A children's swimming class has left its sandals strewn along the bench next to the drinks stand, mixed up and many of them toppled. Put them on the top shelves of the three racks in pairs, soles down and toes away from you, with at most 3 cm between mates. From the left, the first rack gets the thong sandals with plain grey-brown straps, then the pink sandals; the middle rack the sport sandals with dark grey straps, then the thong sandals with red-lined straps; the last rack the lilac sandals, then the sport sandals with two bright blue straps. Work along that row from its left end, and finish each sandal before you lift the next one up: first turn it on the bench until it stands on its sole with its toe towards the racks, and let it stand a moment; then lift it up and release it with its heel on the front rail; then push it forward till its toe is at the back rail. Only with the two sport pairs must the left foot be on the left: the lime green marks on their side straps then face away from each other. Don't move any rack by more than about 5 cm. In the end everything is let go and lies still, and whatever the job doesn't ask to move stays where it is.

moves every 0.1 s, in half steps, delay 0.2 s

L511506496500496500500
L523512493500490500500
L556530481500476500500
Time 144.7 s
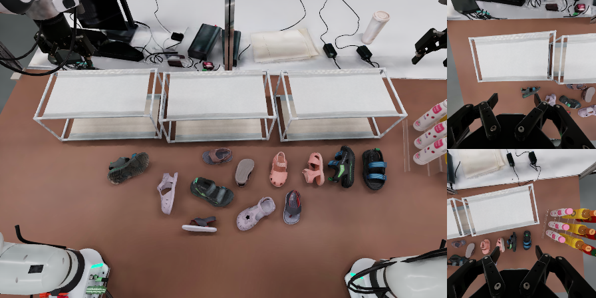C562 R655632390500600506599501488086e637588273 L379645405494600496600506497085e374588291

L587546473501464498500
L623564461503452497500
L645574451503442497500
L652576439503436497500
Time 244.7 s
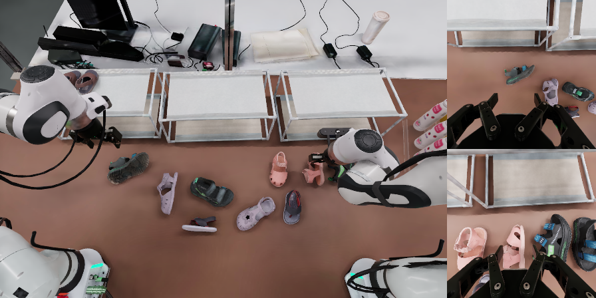C562 R601727354504595530600496499072e627584259 L396689352500600500600500500085e356582246

L501504503
R502502496 L501504503
R502502496 L501504503
L501504503
L501504503
L501504503
L501504503
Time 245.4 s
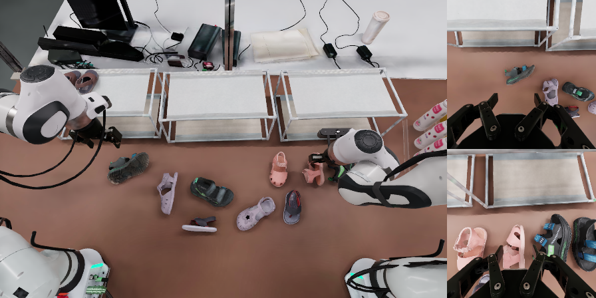C562 R601727354504595530600496499072e627584259 L396689352500600500600500500085e356582246

L501504503
hold
hold
hold
hold
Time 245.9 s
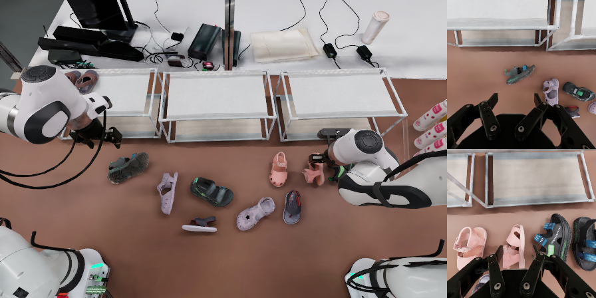C562 R601727353504595530600496499072e627584259 L396690352500600499600500500085e357582246

hold
hold
hold
R497498501501500503500
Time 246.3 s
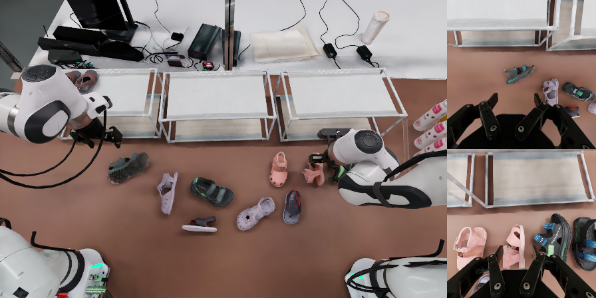C562 R601727353504595530600496499072e627584259 L396690353500600499600500499085e357582247

R496498505
R491502509499504506500
R488508512496506509500
R487532520496506509500
R486554527496504509500
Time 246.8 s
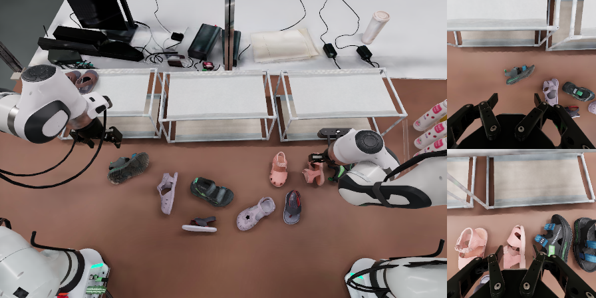C562 R601727354502595530600498497072e627584261 L396690353500600499600500499085e357582247

R486572531495502506500
R491584535496502505500
R493576534
R490564533
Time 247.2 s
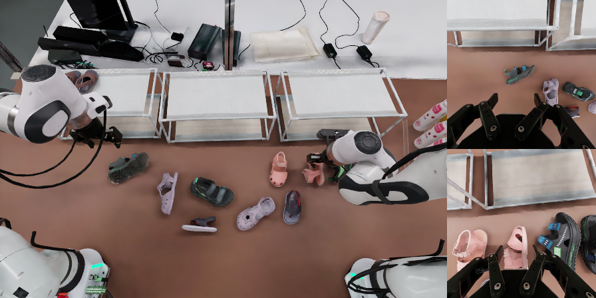C562 R600733356500596529600501496072e629586269 L396690353500600499600500499085e357582247

R486542527
R484524521
R486510516
R490502513
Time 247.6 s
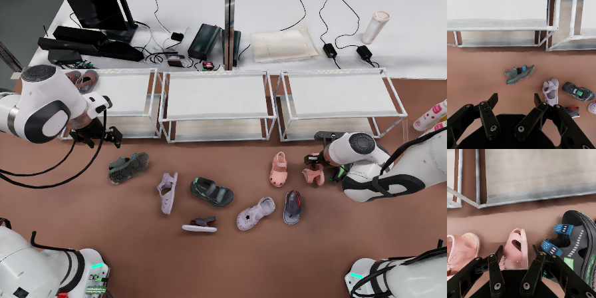C562 R600742358498596527600503495072e630590279 L396690353500600500600500499085e357582247

R492500512
R495500511
R495500511501500498460
R494500508501500498460
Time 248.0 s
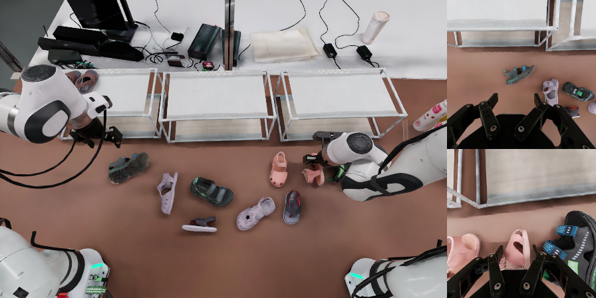C562 R600742359498596528600503496072e629591281 L396690353500600500600500499085e357582247

R496502505501500498460
R499504502499500497460
R502506501499500497460
R502504501498500499460
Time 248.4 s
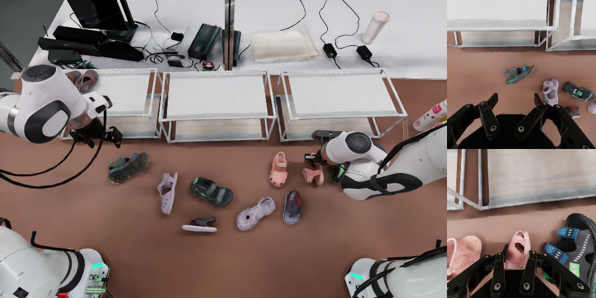C562 R599742360499596529600503496049e629591281 L396690353500600500600500499085e357582247

R503504499498500499460
R503504499
R503504499
R503504499
R503502499
R503490499
R503476499
R503436499
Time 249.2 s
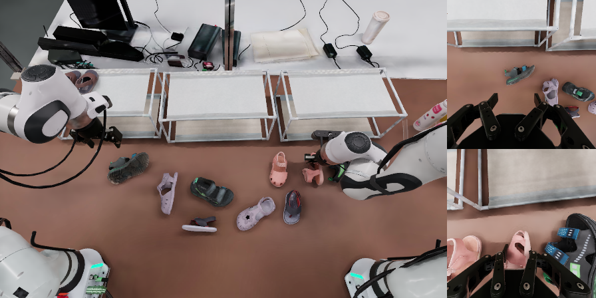C562 R599742360499596529600502496049e629591280 L396690353500600500600500499085e357582247

R503398497
R507362494
R515340487506496496490
R496356479506496496490
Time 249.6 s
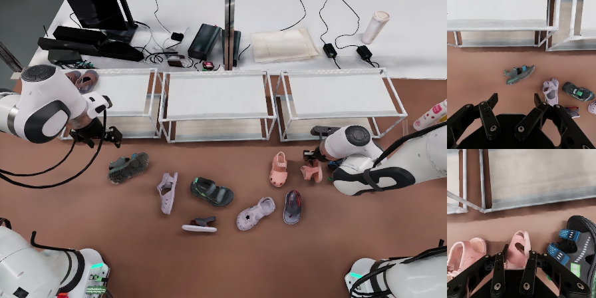C562 R596735363497597526600505494049e628589275 L396690353500600500600500499085e357582247

R474380475507498499490
R434422475507496503490
R403456481507496508490
R382478489506496511490
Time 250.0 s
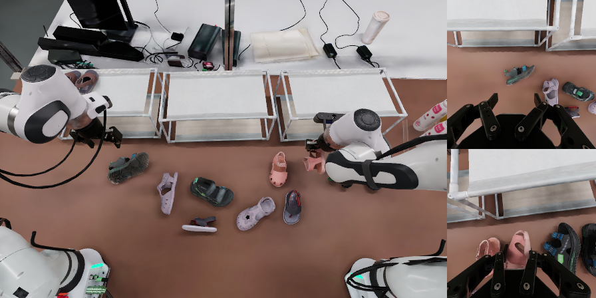C562 R591717363497596528600505496049e626585261 L396690353500600500600500499085e357582247

R372484497504500515490
R366488510503500517490
R363492518503498517490
R362496524505498518490
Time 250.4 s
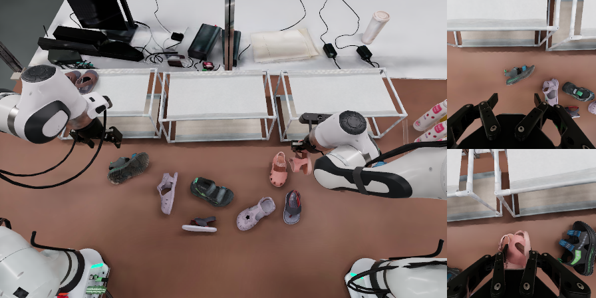C562 R572714361491595530600510498049e623585261 L396690353500600500600500499085e357582247

R360498525506498516490
R358498524505498518490
R357496521505496518490
R356492523507496518490
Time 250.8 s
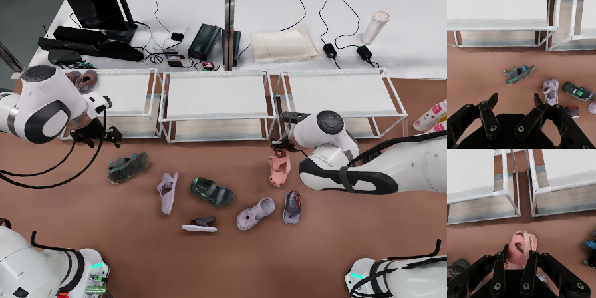C562 R551714362485594531599516499049e621587269 L396690353500600500600500499085e357582247

R358490524508496517490
R358490524508498517490
R357490526508498517490
R359490527507496518490
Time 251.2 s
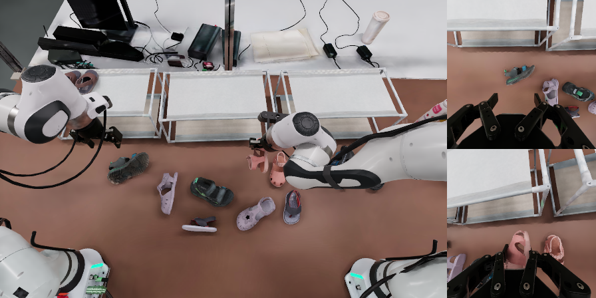C562 R530714364478592532597523501049e616592278 L396690353500600500600500499085e357582247

R359492527507496518490
R383506527505496524490
R403518525504496530490
R444542523502494540490
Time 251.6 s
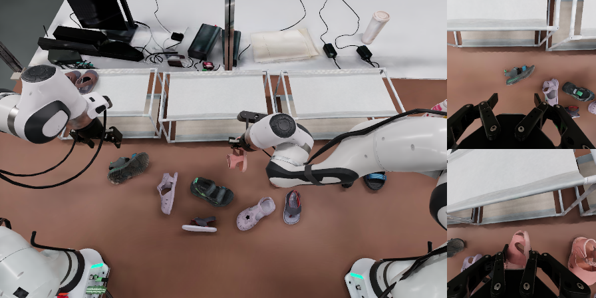C562 R510714365470590533595531503049e610598286 L396690353500600500600500499085e357582247

R476560520500494548490
R501572518500494555490
R517576512501494557490
R519570506501494557490
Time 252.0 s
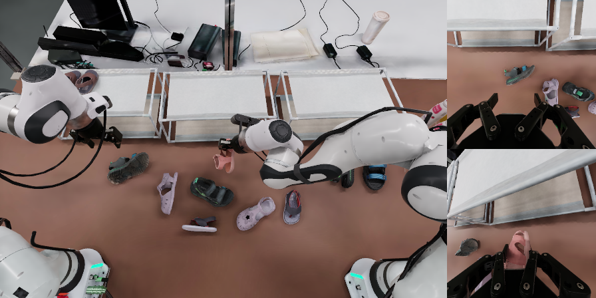C562 R502724367452582531587550503049e608607297 L396690353500600500600500499085e357582247

R516562503503494558490
R510540502502494554490
R506520505503496547490e587620585
R501496513505496537490
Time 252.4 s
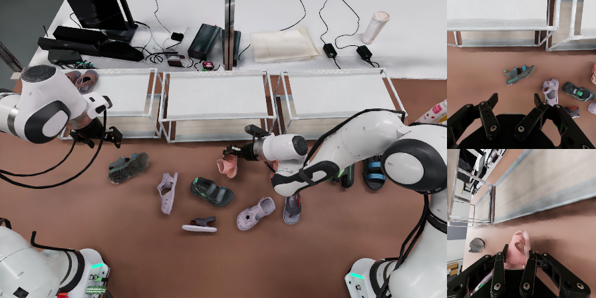C562 R506739366432567528571571503049e615622312 L396690353500600500600500499085e357582247

R499492513506498527490
R497492512506498516490
R496490509507498510490
R496490509507498503520
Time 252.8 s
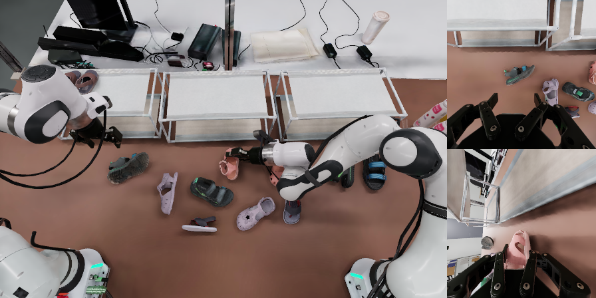C562 R506740367422556528559581502049e623634320 L396690353500600500600500499085e357582247

R499490508506498501520
R499490506506498501520
R499490506506498501513
R501486507505498502500
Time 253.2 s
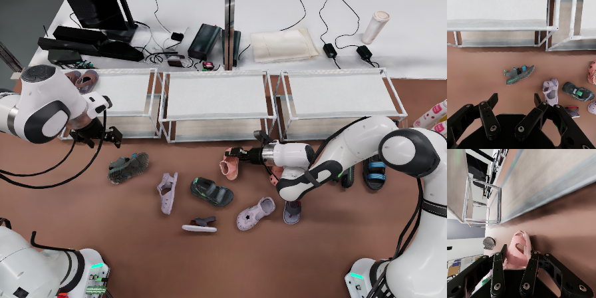C562 R506741367421555528558581503068e624636321 L396690353500600500600500499085e357582246

R501482507
R502484505
R505488504
R504496500
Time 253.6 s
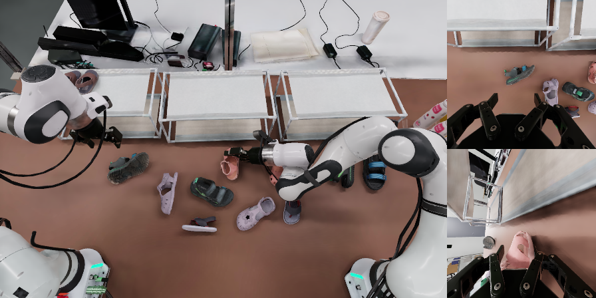C562 R505740368421554528557582505068e624637321 L396690353500600500600500499085e357582246

R504500495
R503502493
R510502491
R520500494
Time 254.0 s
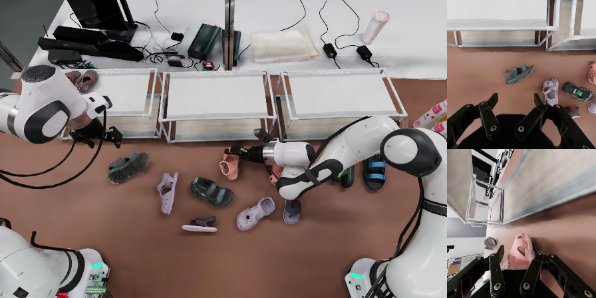C562 R506739369420553529557582505068e625637321 L396690353500600500600500499085e357582246

R546496494
R568492495
R581482495499500493500e574462487
R588474493498502484500e565432472
